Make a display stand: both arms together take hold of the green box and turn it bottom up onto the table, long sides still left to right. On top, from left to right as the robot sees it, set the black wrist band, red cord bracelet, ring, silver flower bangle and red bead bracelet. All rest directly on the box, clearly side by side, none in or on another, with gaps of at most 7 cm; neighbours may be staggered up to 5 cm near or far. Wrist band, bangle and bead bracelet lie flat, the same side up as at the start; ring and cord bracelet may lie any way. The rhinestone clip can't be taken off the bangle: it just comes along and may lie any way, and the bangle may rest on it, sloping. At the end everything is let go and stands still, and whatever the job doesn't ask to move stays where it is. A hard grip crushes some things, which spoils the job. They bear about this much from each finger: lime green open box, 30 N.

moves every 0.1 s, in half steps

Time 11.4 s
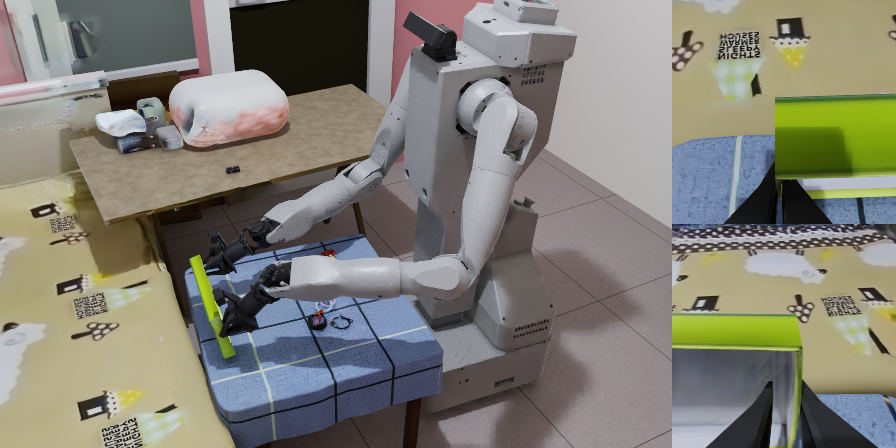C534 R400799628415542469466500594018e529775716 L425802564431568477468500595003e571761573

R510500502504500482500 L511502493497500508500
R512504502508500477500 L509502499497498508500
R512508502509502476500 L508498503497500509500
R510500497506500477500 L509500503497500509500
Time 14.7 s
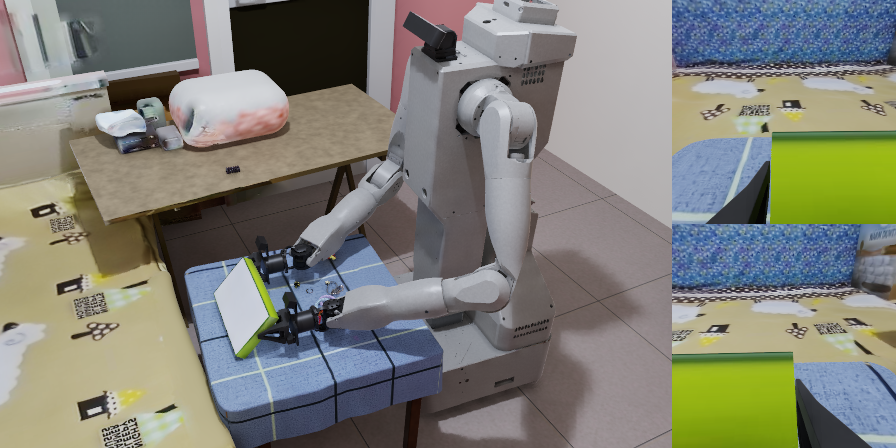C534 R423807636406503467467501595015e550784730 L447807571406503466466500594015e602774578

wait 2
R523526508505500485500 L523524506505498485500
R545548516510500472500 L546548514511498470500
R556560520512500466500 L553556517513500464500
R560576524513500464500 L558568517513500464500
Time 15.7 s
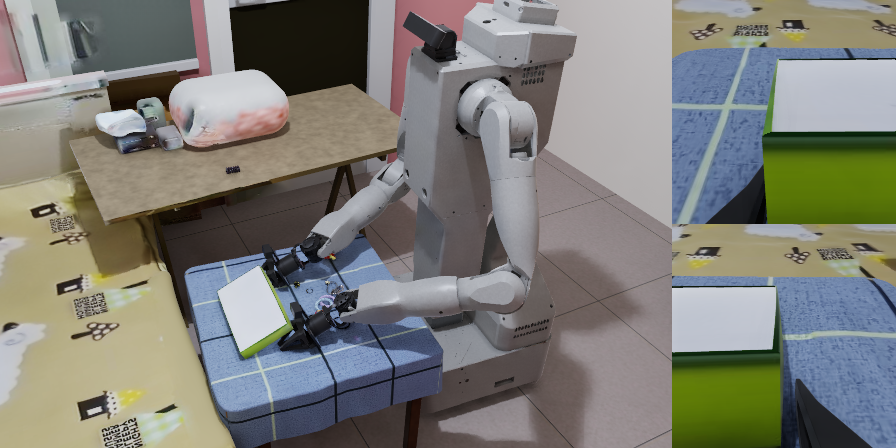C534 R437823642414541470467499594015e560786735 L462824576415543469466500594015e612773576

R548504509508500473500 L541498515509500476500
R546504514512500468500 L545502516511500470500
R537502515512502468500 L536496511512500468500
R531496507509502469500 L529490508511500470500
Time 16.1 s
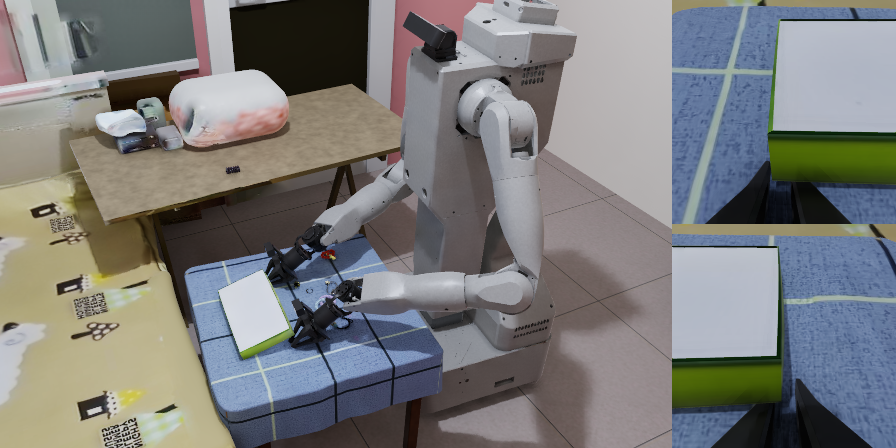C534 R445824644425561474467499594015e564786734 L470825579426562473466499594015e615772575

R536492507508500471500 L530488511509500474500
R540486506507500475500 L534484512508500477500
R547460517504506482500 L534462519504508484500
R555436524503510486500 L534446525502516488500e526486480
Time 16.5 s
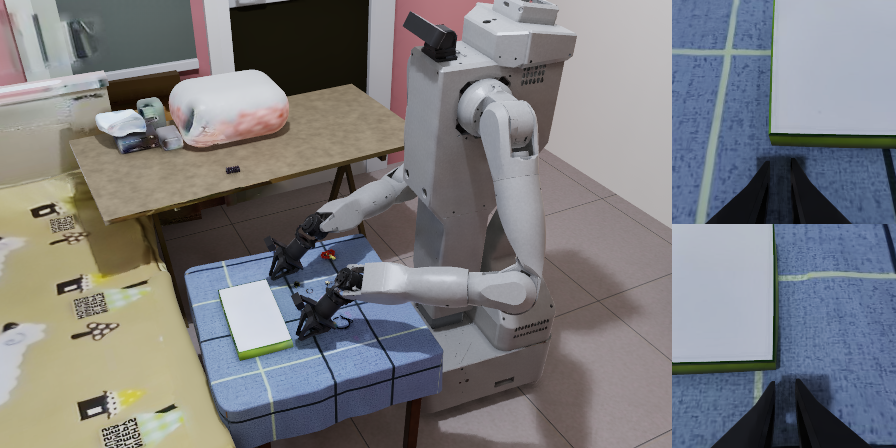C534 R452818648435573480469498595015e569786731 L475819583435573479469500595015e617770573

R573448539500510489513 L537450533502520490500e525482473
R587478555500508489513e588498521 L535462538502520490500
R597508573502508488521 L537480550500522487507
R597522586505508487514 L537494558501524485507
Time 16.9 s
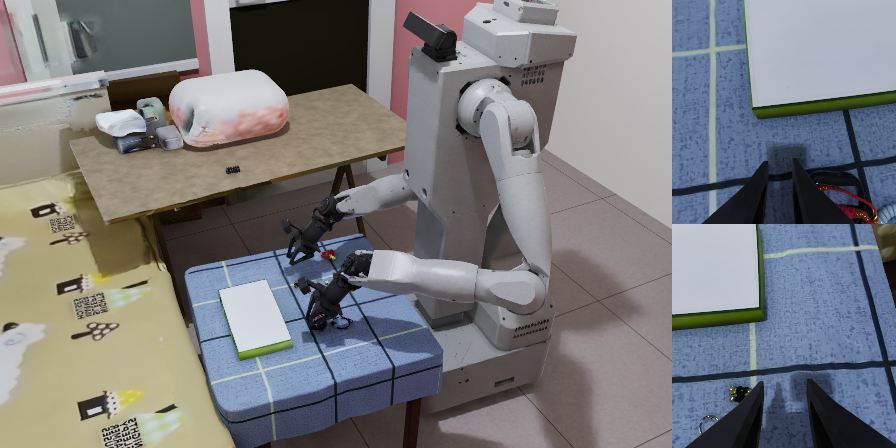C534 R465810656437576482474501597032e582786733 L481812588438577486480502598018e620767568

R597522586504510489521 L535500562503524486509e497472461
R596518581504510489514 L533500563502524488506e491466454
R595514579502508490521 L527496544499520491505
R594514581502508490514 L511486523498514495500
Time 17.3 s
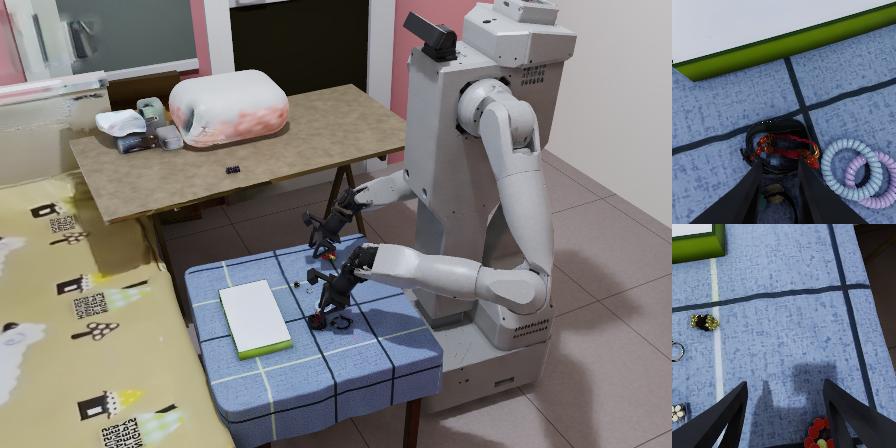C534 R484813673442581488480501598060e602782742 L490815603446584499498500600027e620763562

R579520569503506491513e590466533 L511496527499510496500e484478473
R566524552505504493507e575470521 L514506531499510496500e481476470
R542520526 L510506519501506498500
R526516509 L495496496
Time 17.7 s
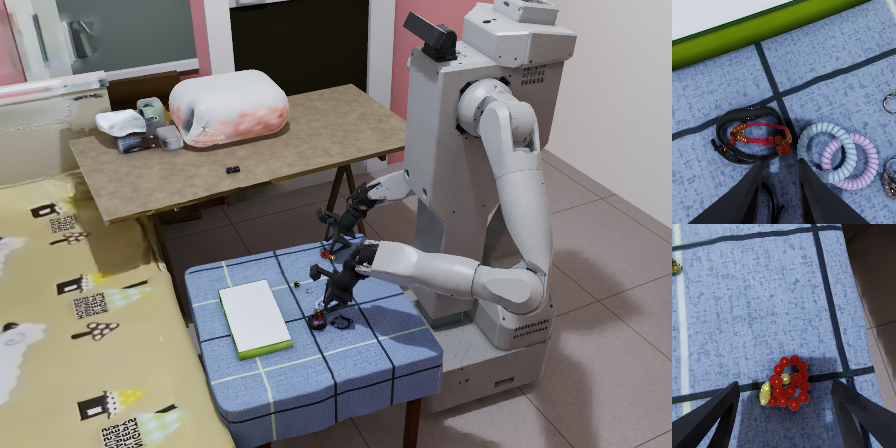C534 R495817682445583491483499598070e615777748 L493816609448586503504498600028e617760559

R509508503 Le492490487
R506504502 Le492488487
L499496497
L495494492
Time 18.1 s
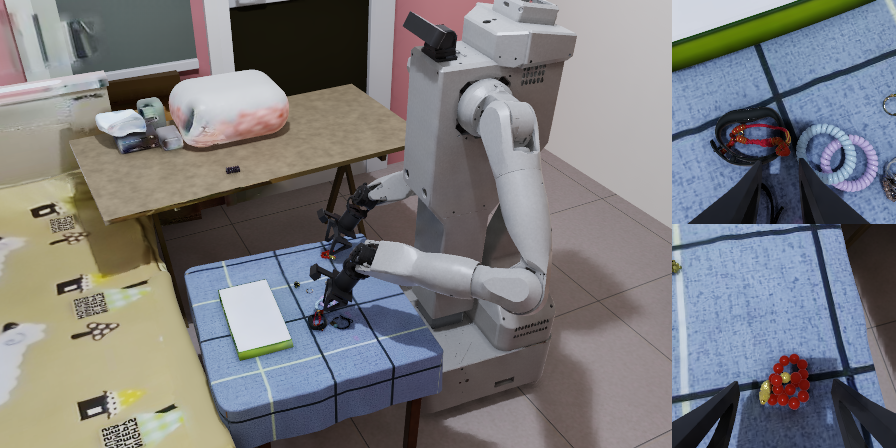C534 R496817682445583491483499599070e615777748 L493817609448585503504499600028e617759557

L499498496
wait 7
R497520501500504500500 L490502503500488500500
R496538501500508500500 L483506505498478499500
R498544499500506500500 L481518517502480501500
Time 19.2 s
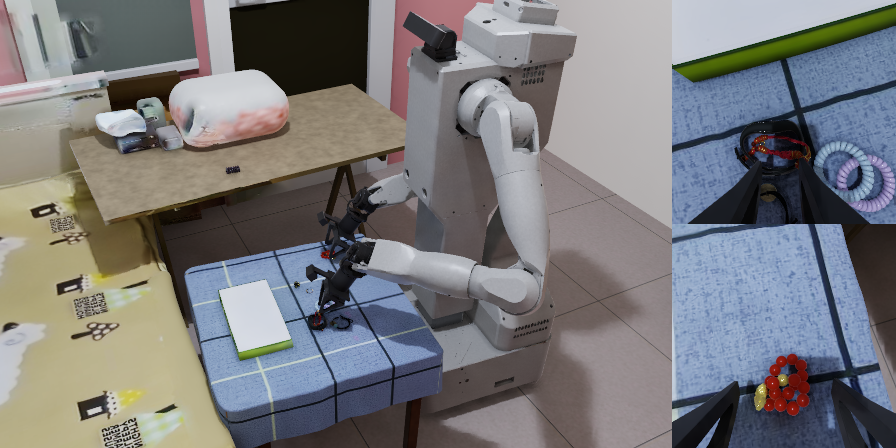C534 R496822683444583493486499599070e615777748 L488814606446584494493502600028e615761560

R499538497 L491532526506490500500e486518522
R499524497 L507542515503496497500e492504504
R498514499e505500487 L506536500
R497506501500500500460e505500487 L498518493500498500480
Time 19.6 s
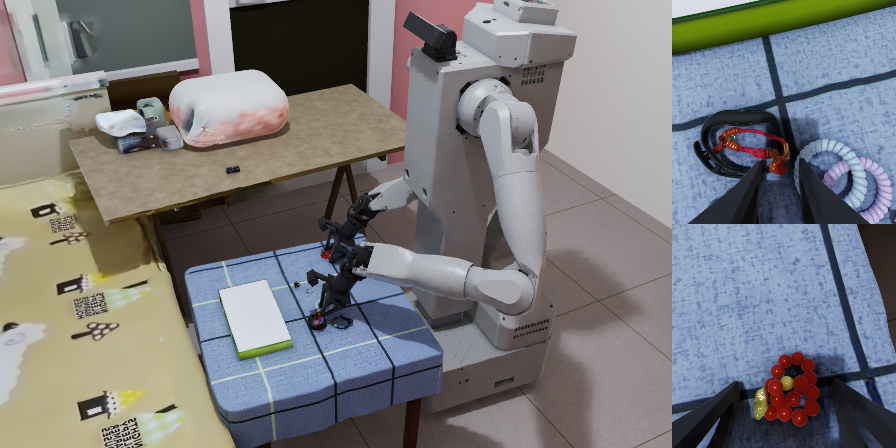C534 R496825682443582492486499599070e616777748 L490822610448586495490500600028e614764563

R499504502499502497460 L496502494500500500480
R499502502501502498471 L499500502500500500490
R499502504501502498484
R499502502500502500484
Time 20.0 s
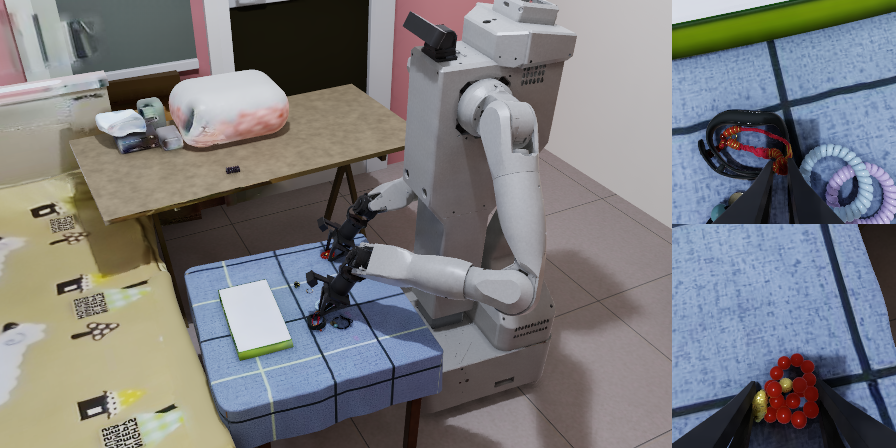C534 R495825682443582492486500599045e616777746 L490822609448585494490500599011e614763563

R499500502500502500484
R497488501 L499496502515500499500
R497476501 L498488499529500498500
R486456491 L493484495533500497500
R484464490e484508492 L498492489518500498500e500480477
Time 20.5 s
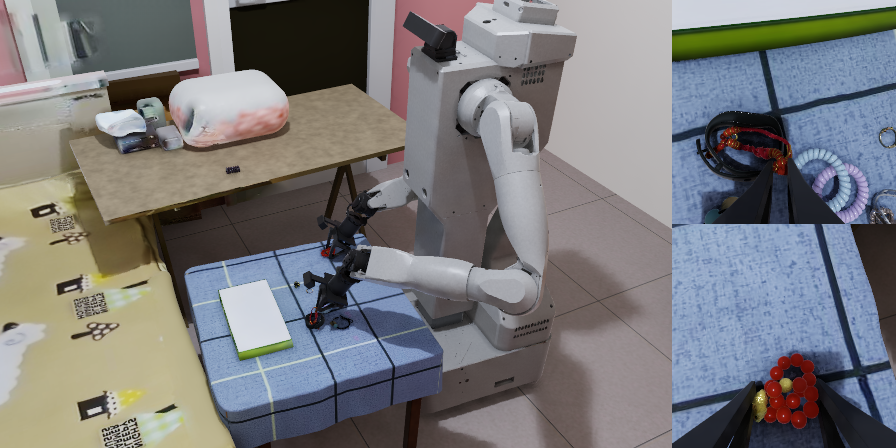C534 R495823682445583494487499599044e616777744 L488819609448585509490483598011e615762560

R476456483 L497494497518500498500e495480477
R463442478 L495492509520500497500
R458434474 L487486506520498499500
R465446473 L490490503511498500500
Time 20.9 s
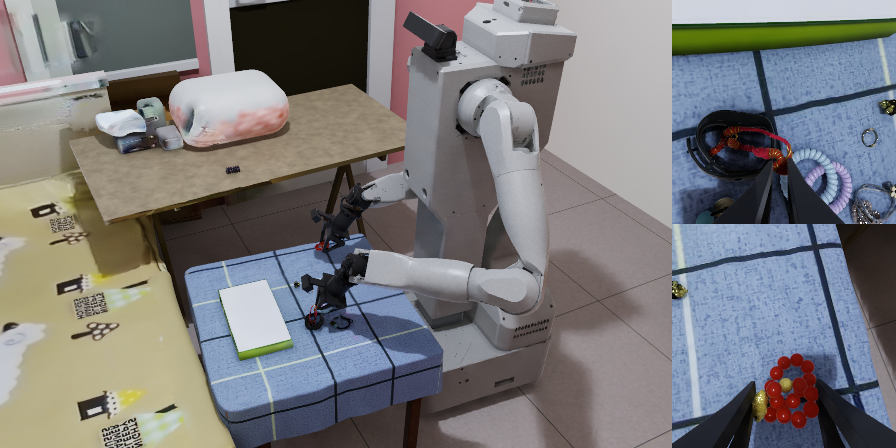C534 R490813679445583493487499599044e612780739 L487818610449584519489471595011e614759558

R476466485 L492484510e486488486
R484478492 L490476516e478486484
R491486497 L488464510497502501500
R495490496 L487460502494500504500
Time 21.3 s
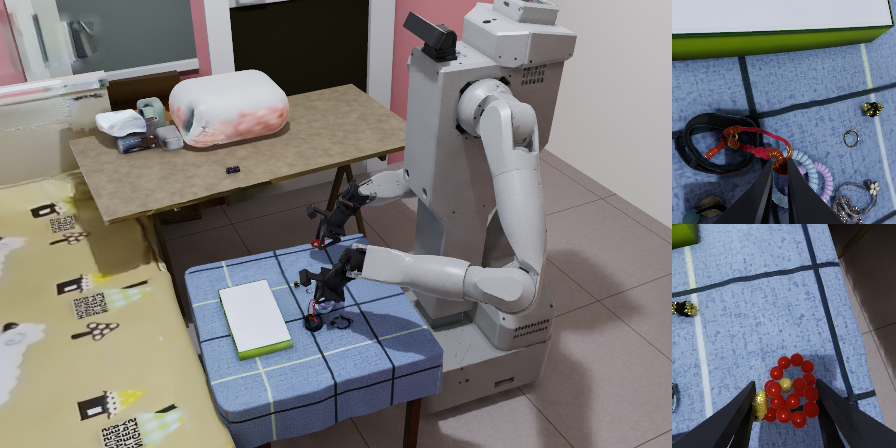C534 R487810678445583493488500599044e607781739 L486814613450584520489471595011e611758556

R497494497 L493470502495500502500
R499496496 L498482506496500501500
R499496496 L500486506e484486486
R499496497 L500486506498500499500e483482481
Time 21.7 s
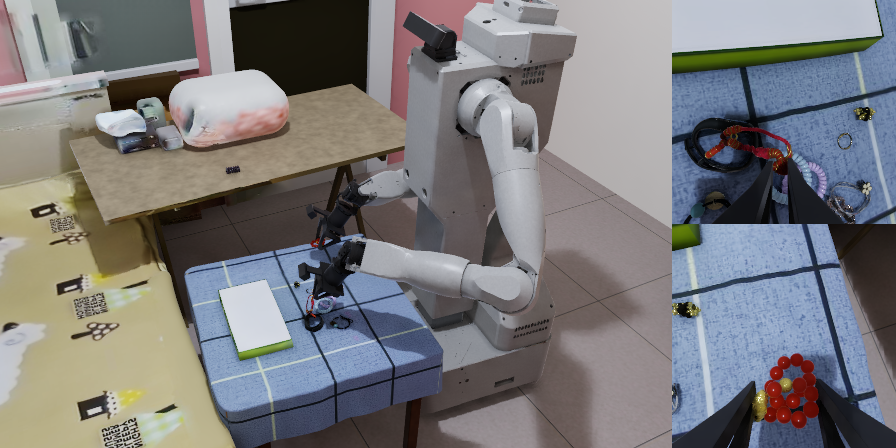C534 R487810677445583493488500599044e607781739 L486811614450585518490473596011e609757555

L496480501496500501500
L490476492493498502500
L496482501
L498490506
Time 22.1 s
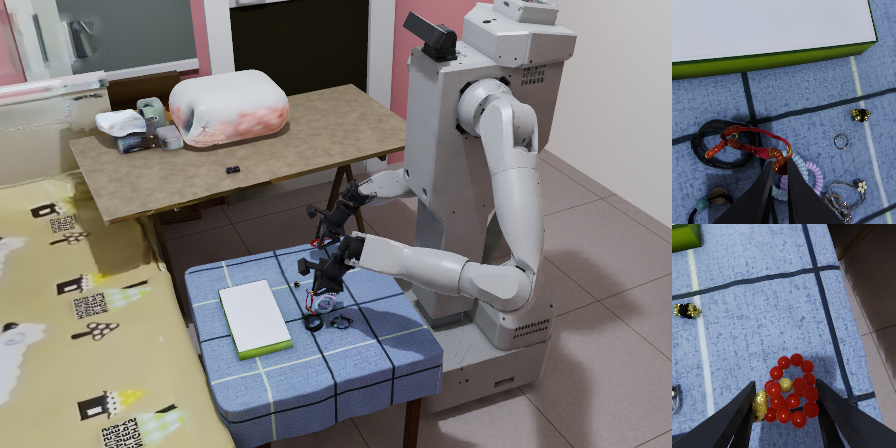C534 R487810677444583493487500599044e607781739 L485808614449585515489476597011e608755553

L501498504e495490492
Le495490492
L497496497
L498496495
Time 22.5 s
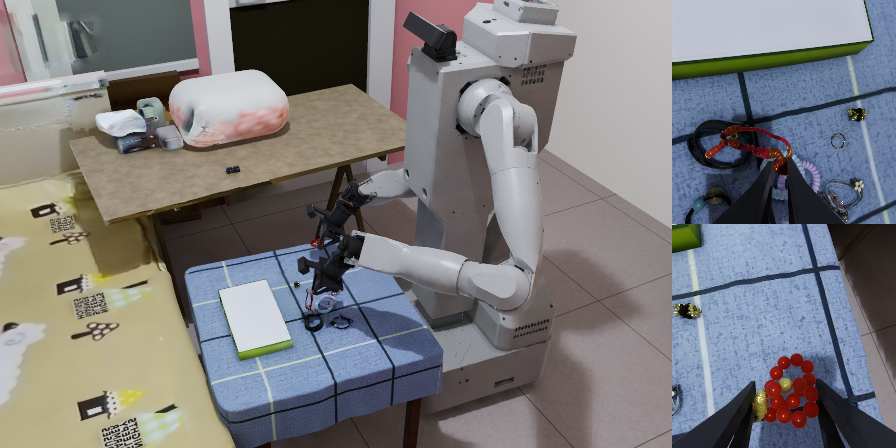C534 R487810677444583493487500599044e607781739 L485807614450585516490476597011e607754553

hold
hold
hold
R485500484500496500490 L493500495497512503500
R468500470 L486500491494522504500
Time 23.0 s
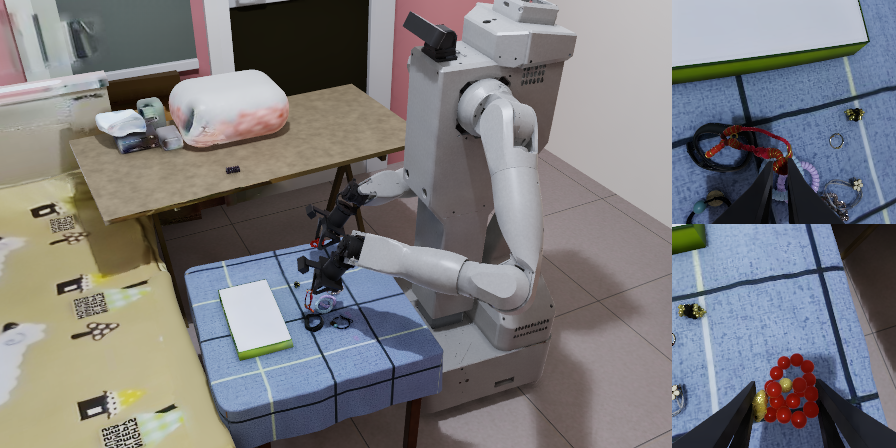C534 R486809675445583492486501599044e604782740 L484807615449584518495476597011e606753552

R447494458499492502490 L476496479491532507500
R438496454502492501490e406520496 L467496469488536510500
R432496448502490501490 L462494463486538510500e460444458
R423494447503492503490 L460492462486540510500e454440458
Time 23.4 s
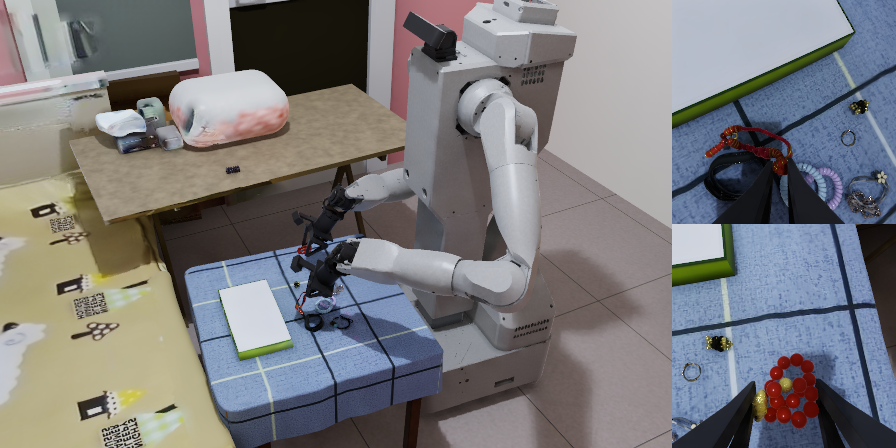C534 R475809665445583489480501598044e587786739 L480807612450583526520482596011e601747546

R425494443501492503490 L459490466486544510500e452438462
R429496438500492500490 L452486457483546513500e451440465
R426494441500492500490 L452486457484546514500e451442470
R423494442502490501490 L452486457484546514500
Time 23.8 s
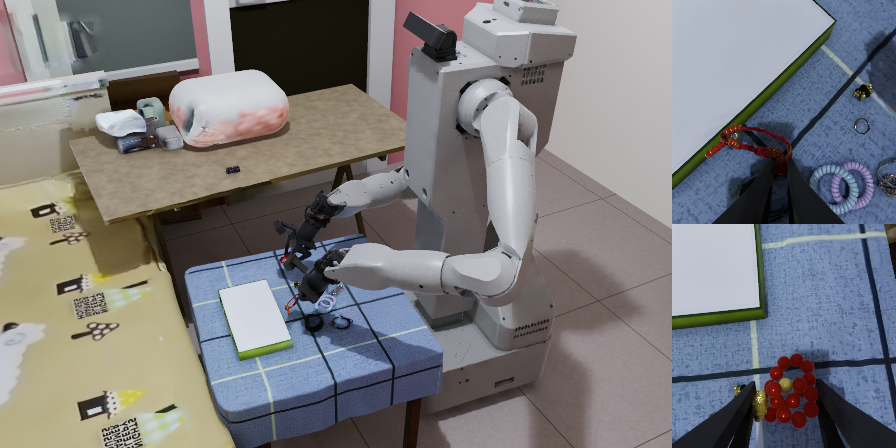C534 R464809655446583485475501597044e572787734 L475807609454582533545490589011e594738541

R423492442502490501490 L453488460484544514500
R422492444501492503490 L454486462484542514500
R426494446501492503490 L454486469487540512500
R432498441502492501490 L457488472488540510500
